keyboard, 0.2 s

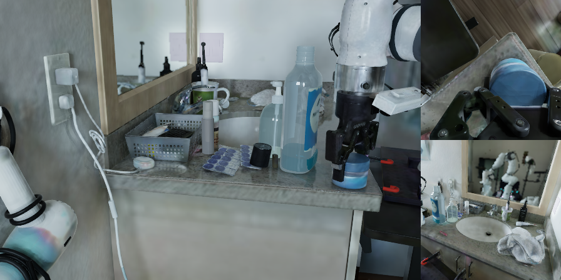R 276 295 734, 1 100 0, -77 1 -64, 69. Camera 315, 0 29 96, 100 0 0

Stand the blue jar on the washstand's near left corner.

> z19
